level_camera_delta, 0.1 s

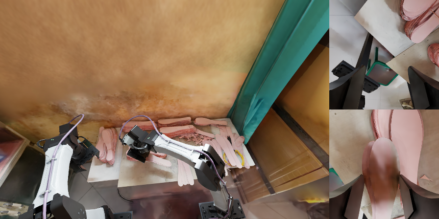R -151 724 321, -48 86 18, 32 -2 95, 57. L -399 669 259, -17 97 17, 60 -3 80, 70. Camera 834, -2 74 68, 100 3 0

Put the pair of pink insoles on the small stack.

R485499516497477499460 L503498499500501499500
